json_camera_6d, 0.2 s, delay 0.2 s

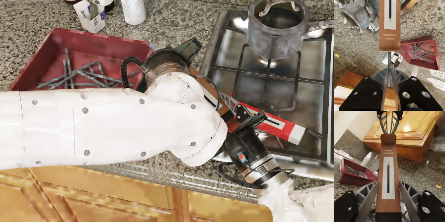R 94 -17 878, -53 -79 31, 75 -61 -27, 45. L -12 -106 783, -11 -39 91, -72 66 20, 6. Camera 839, -7 -60 -79
{"right": {"position": [0.094, -0.017, 0.878], "rotation": [-0.401, -0.093, -0.911, 0.746, -0.610, -0.266], "gripper": 0.045}, "left": {"position": [-0.012, -0.106, 0.783], "rotation": [0.680, 0.640, 0.358, -0.725, 0.660, 0.196], "gripper": 0.006}}

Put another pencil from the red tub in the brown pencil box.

{"right": {"position": [0.094, -0.017, 0.878], "rotation": [-0.402, -0.093, -0.911, 0.746, -0.610, -0.267], "gripper": 0.031}, "left": {"position": [-0.001, -0.098, 0.792], "rotation": [0.678, 0.642, 0.358, -0.727, 0.658, 0.197], "gripper": 0.000}}
